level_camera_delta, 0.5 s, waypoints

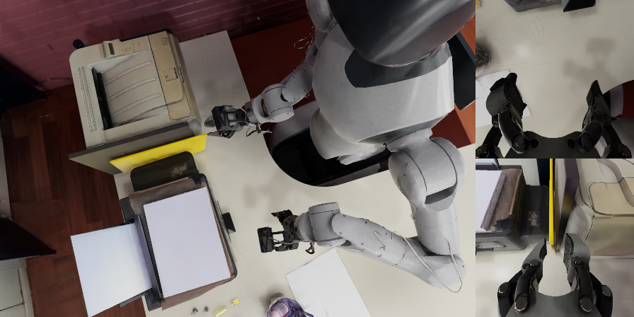R -96 954 313, -89 39 -22, -26 -4 96, 27. L 128 1003 -12, -40 91 -8, -18 1 98, 97. Camera 1193, 0 98 22, 100 0 0

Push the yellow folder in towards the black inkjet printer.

R529458508491482524546 L500500500500500500499
